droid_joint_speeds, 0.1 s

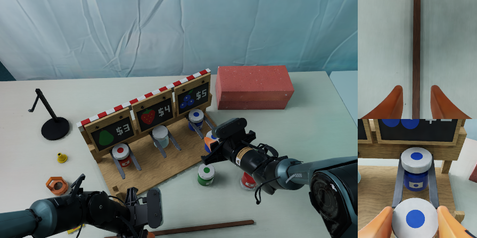R joints 10 105 -32 -24 -39 12, 394 -167 102, 77 40 -49, 46 -89 -1, 46. L joints -51 95 -39 -45 24 76, 161 18 60, 3 -43 -90, -100 -6 0, 29. Camera -13 -46 746, 59 -3 -80, -5 -100 0

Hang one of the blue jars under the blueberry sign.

[0.01, 0.00, 0.00, 0.01, 0.01, 0.00, 1.00, 0.00, 0.00, 0.00, 0.00, 0.00, 0.00, 0.70]
